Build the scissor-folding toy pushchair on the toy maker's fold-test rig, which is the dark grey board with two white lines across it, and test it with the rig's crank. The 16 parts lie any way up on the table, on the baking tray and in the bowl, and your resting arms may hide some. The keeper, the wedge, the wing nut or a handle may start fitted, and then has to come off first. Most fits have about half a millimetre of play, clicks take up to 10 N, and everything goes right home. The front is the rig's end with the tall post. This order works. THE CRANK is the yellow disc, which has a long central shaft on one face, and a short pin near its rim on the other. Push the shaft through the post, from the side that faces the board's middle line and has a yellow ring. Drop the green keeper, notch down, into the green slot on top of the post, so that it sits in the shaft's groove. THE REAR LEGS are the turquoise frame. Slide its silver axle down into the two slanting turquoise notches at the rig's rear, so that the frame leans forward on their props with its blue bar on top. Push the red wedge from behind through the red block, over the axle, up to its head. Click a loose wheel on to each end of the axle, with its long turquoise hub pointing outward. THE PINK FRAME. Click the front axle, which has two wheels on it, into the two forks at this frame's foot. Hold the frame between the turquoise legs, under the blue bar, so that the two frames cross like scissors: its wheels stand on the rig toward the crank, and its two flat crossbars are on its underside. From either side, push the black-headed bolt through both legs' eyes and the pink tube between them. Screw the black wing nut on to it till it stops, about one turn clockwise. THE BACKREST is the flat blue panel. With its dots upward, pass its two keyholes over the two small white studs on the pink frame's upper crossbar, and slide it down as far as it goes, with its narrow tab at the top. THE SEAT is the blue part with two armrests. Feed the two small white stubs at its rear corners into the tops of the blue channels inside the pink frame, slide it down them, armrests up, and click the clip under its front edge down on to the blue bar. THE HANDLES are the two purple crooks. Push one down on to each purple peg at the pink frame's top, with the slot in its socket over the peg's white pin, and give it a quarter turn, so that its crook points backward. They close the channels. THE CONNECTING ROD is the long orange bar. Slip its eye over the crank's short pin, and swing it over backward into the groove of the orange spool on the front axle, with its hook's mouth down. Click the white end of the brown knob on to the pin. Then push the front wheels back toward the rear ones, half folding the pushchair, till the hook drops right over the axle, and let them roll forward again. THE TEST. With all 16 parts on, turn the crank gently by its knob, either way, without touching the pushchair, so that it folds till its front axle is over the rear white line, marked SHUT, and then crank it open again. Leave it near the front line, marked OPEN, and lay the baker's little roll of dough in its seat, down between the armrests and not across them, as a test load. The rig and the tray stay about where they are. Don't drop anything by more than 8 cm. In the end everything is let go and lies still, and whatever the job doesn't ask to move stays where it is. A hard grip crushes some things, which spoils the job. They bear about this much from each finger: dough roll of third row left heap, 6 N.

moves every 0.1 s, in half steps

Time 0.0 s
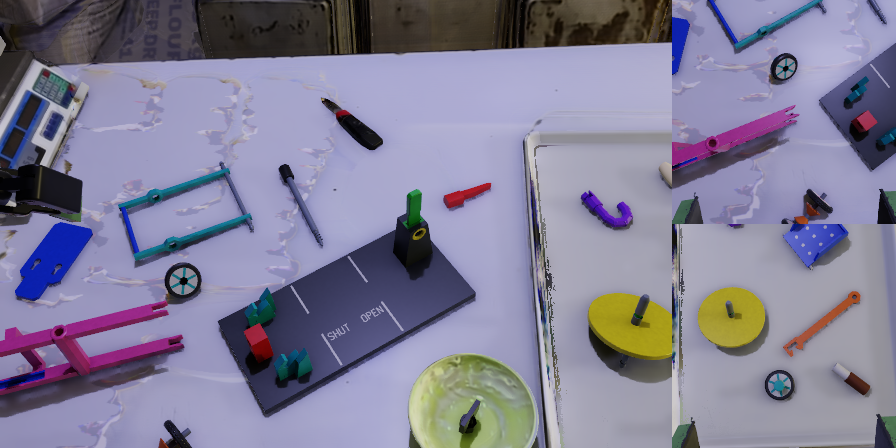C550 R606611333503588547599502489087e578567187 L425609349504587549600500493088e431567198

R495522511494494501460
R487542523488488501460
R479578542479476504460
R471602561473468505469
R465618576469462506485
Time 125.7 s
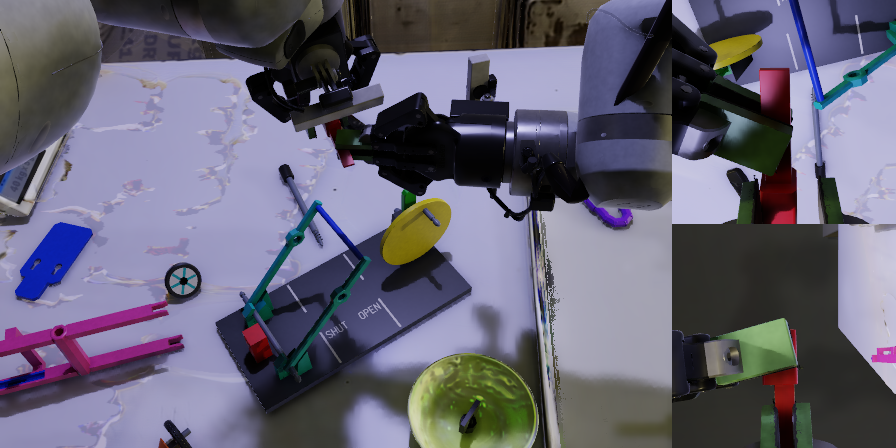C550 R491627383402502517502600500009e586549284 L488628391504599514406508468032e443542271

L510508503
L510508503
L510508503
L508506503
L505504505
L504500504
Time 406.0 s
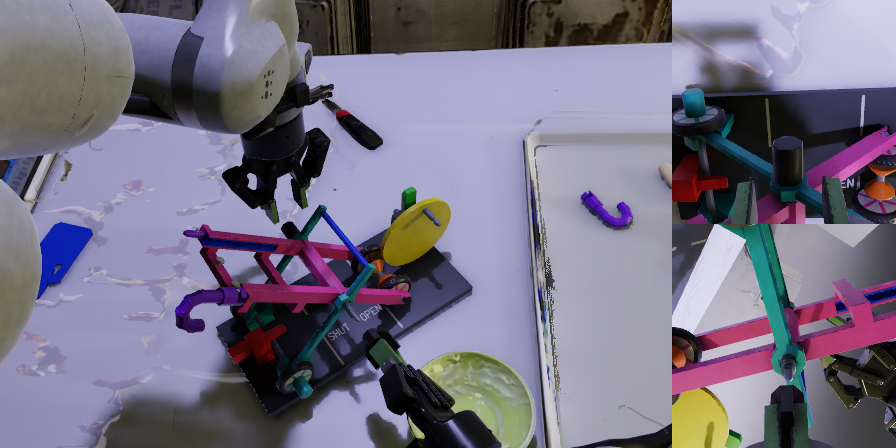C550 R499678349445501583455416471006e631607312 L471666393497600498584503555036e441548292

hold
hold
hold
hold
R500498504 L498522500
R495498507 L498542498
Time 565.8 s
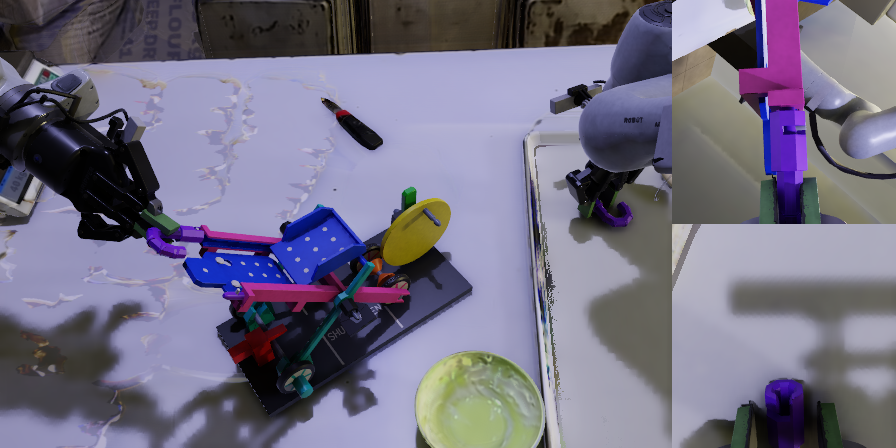C550 R583708422496600503590502543034e605586317 L444641365578537449558427536013e418555304

L507510507
L505508507
L504508504
L504506504
L504506504
L504506504
L504506504
L504506504
L504506504
L504506504
R500500502500500500466 L502504502504508504490
R500500502500500500466 L502502498511514507490
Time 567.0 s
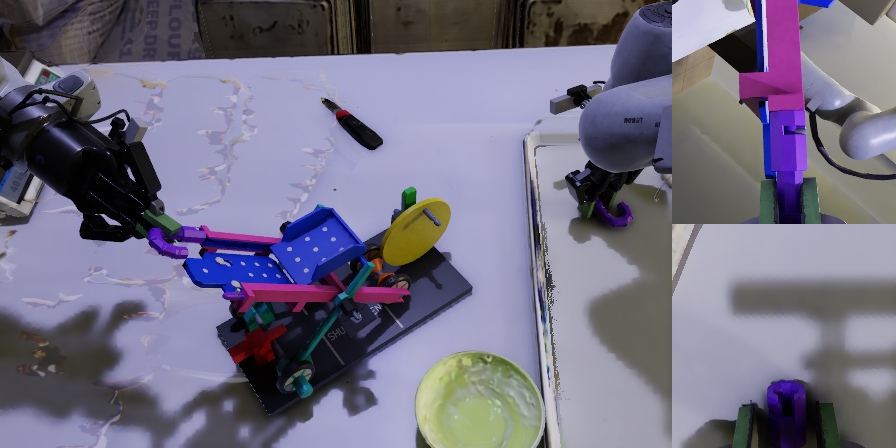C550 R582708422496600503590503543033e606586317 L444641365578537449558427536013e418555304

R500500502500500500467 L500504498524530517490
R500500502500500500481 L496506496537546527490
R500500502500500500482 L496508496548556534490
R498500502500500500482 L498506496552562534490
L496506498552562534490
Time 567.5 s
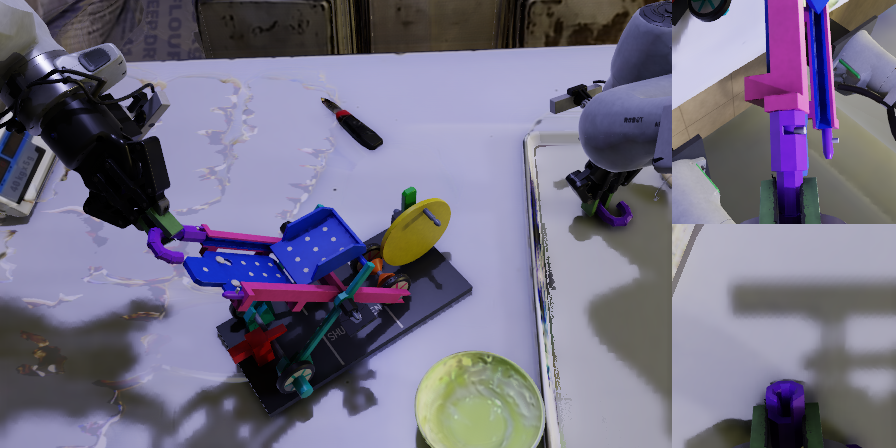C550 R582708422495600503590503543018e606586317 L444642365557559442574433505013e423552300

L494506497552562534490
L493508495553562532490
L492508497553562532490
L492508497553560530490
L492508497553560530490
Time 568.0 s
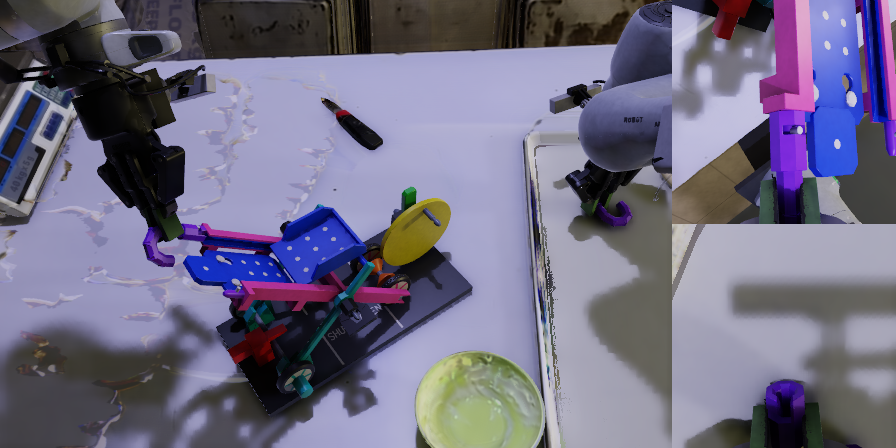C550 R582708422495600503590503543018e606586317 L443642365525581448580452464013e430546290

L492508499553562530490
L492506499553562532490
L494506499553562532490
L494504499553564532490
L494504499549560530490
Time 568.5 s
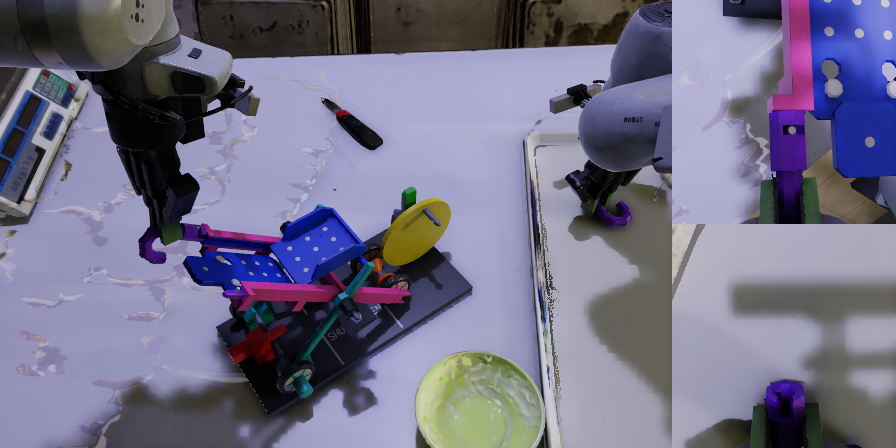C550 R582708422495600503590503543018e606586317 L443642366490596475565487425013e434541270

L494504499545556527490
L494504499532542520490
L496504500519528512490
L496504500509518507490
L498502502504514504490
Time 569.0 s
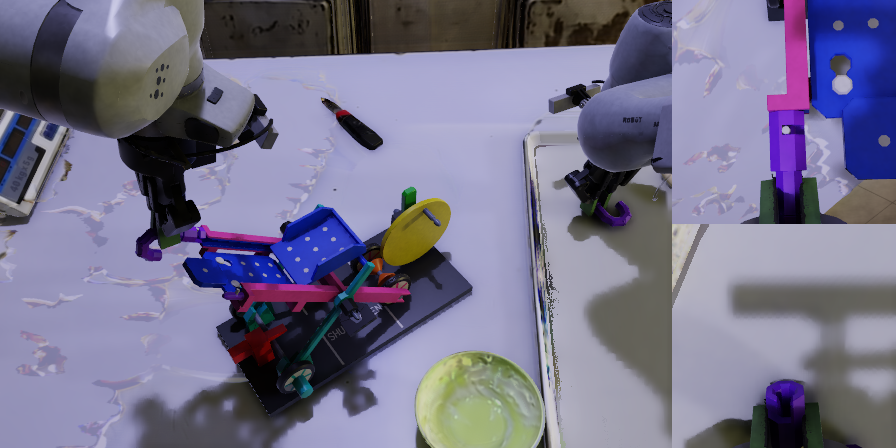C550 R582708422495600503590503543018e605586317 L442643366479598493552505415013e435540258

L498502502502512504490
L498500500502510504490
L498500500502510504490
R502474498 L498500500502510504517
R502448498 L498500500502510504517
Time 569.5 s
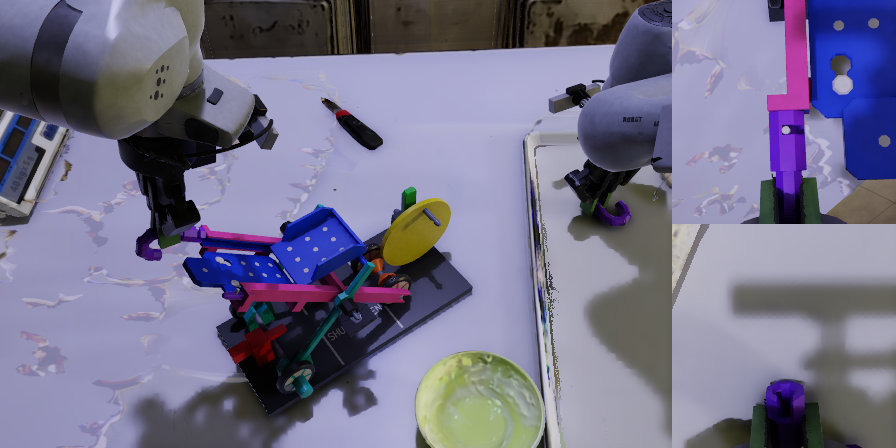C550 R582708423495600504590503543018e605586317 L442643366479598493552505415017e435540258

R491412491496504500490 L504476500502508502517
R479382477492508499490 L508452503500504502509
R453370456488514501490 L500422502493488493500
R433372438484522500490 L492398499486474484500
R417386422482526500490 L481398494475456473500
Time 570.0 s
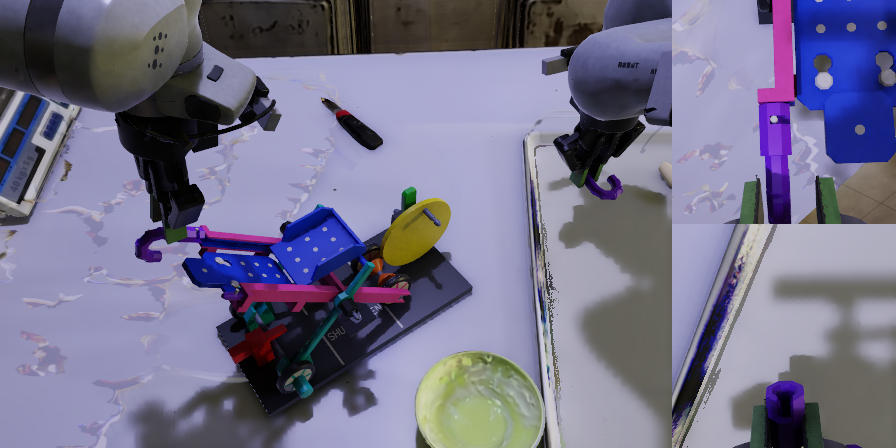C550 R575691422493600500593507537018e603579314 L445638365482598491554502416030e435540258

R408400411480530500490 L467410492468442464500
R405412402478532499490 L459428493461436459500
R405418400478534499490 L456442499457432457500
R407422400476534499490 L459450505455432456500
R407424400476534499490 L461452507455432456500
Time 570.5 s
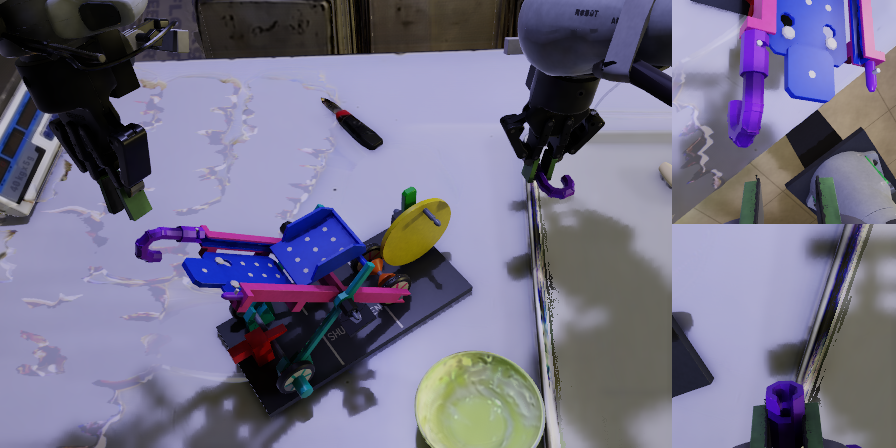C550 R552673408487598487598515515018e595569308 L439624361519593468579466449030e431540265

R407426402478534499490 L463450506455434456500
R407428404478536499490 L461446503455434456500
R405432402478536497490 L462444502457436459500
R405434402476536497490 L460442501458438461500
R405438402476536497490 L469456504471458472500
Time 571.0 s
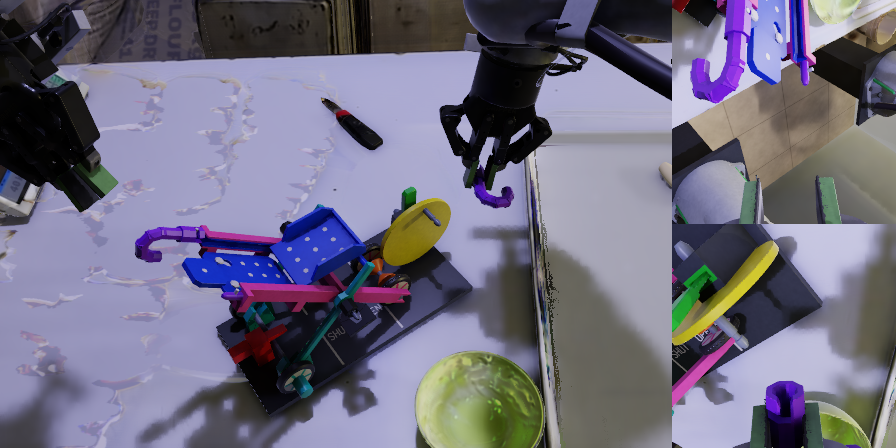C550 R529660394479595476598520491018e589564304 L433617359557573463577437494030e426542274

R405442404476536497490 L477468505482476484500
R405444404478538497490 L489478507491490493500
R405446404478538497490 L497480506492496497500
R405450404478538497490 L495480505494498499500
R407452404476538497490 L493482505
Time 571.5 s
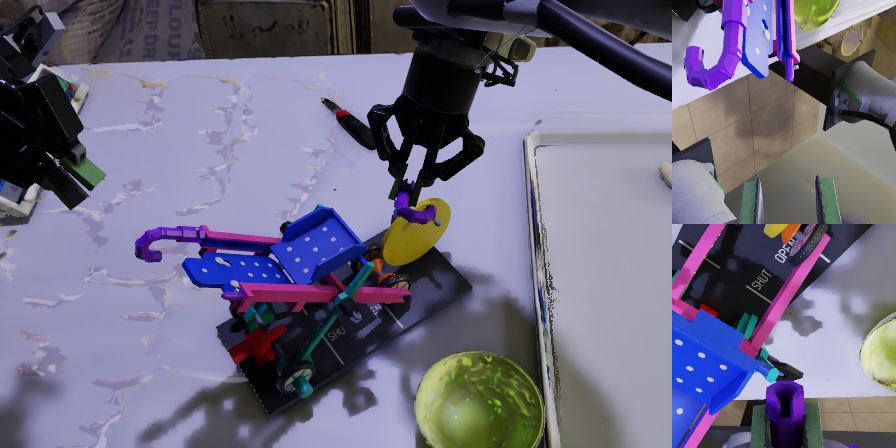C550 R506649380468589467592520466018e584560300 L432615359563569464575433502030e425542276

R407456404476538497490 L493486507
R406460406476538497490 L493492505
R404464408478540497490 L494498503
R402468410478540497490 L496500502
R400474412480542496490
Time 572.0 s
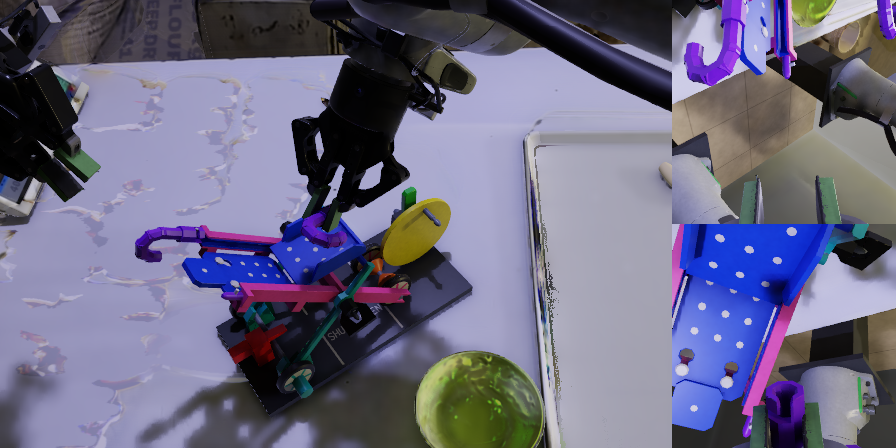C550 R483639364457581460581515443018e580557296 L431614360563568463574433504030e425543278

R399480414480542496490
R399486416480542496490
R399492416480542496490
R401504418480542496490
R403516420480542496490
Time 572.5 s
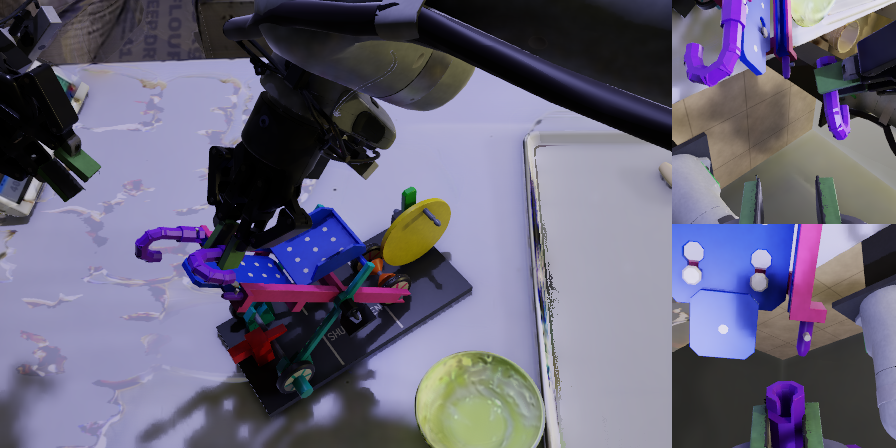C550 R461635351446574459567507426018e575555293 L431614360563568463574433504030e424543278

R442534443486534496490
R480548467491524495490
R510542487497516494490
R522530499499512494490
R520518502501510494490
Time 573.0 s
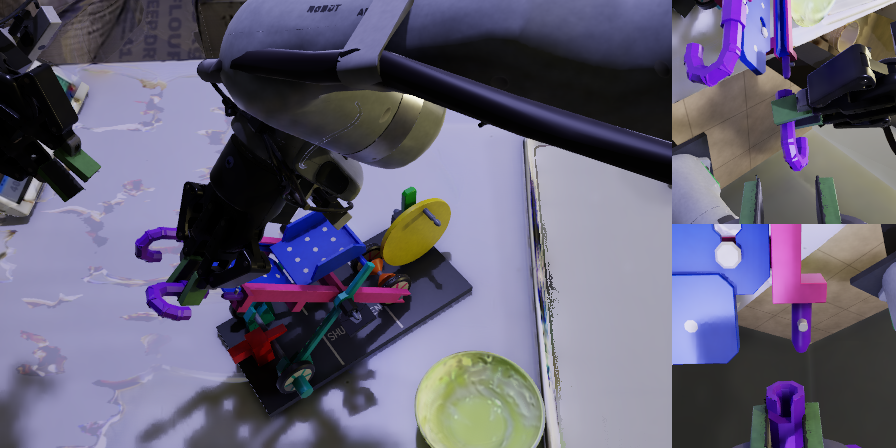C550 R451639344441570460557501418018e573554292 L431614360563568463574433504030e424543278

R518514502503508494490
R518512500503506494490
R518512500503506494490
R518512498503506494490
R516506498502504496490
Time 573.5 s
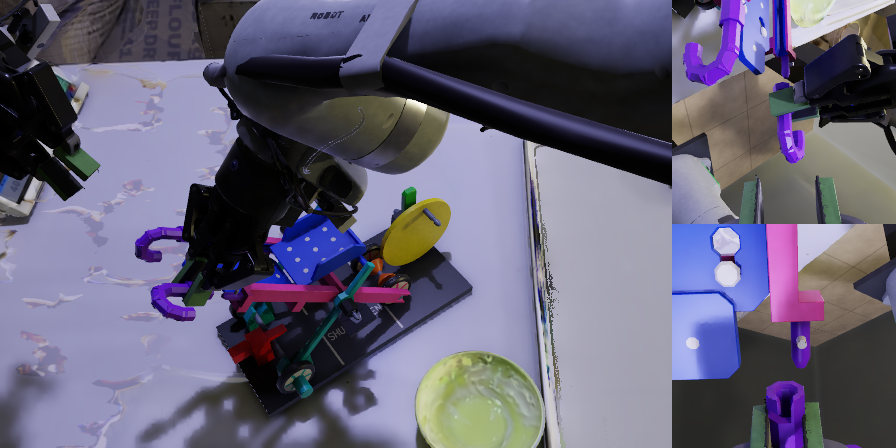C550 R452641344441571462555501417018e573554292 L431613360563568463574433504030e425543278

R513502495
R507496495 L500504498
R500494496 L500504498
R498496498 L500504498
R496498500 L500504498
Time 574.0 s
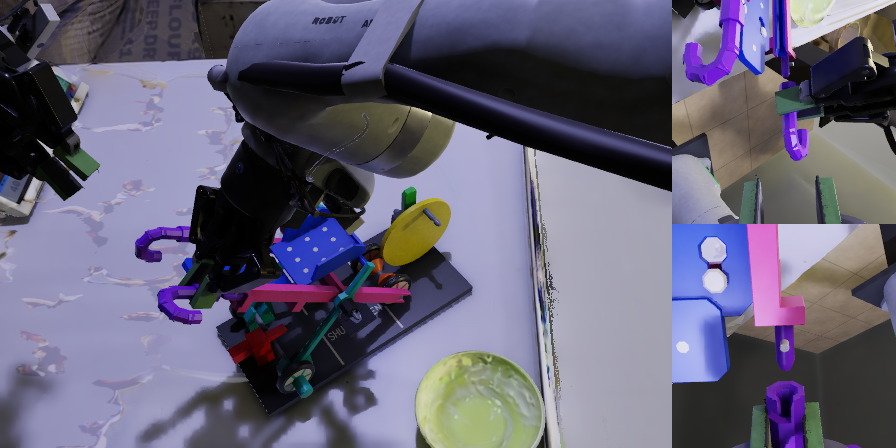C550 R454640344442573463554501416018e573553289 L431613360563568463574433504030e425543277

L500504498
R498502502
R498502502
R496502502
R496500502
R496500502
R496500502
R496500502
R496500502
R496500502
R496500502
R496500504
R498498504
